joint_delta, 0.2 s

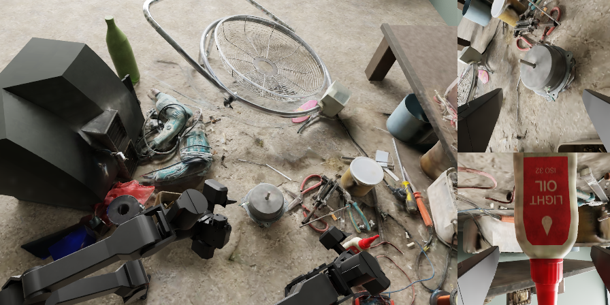R joints -61 11 10 -28 -13 174, 138 -400 111, 61 -64 -46, 73 69 1, 79. L joints -57 51 46 -30 0 60, 164 -19 219, 45 -68 -58, -70 14 -70, 69. Camera -85 -18 898, 54 2 -84, 7 -100 3

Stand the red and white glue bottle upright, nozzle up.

R479483603380494498501 L500500500500500500501
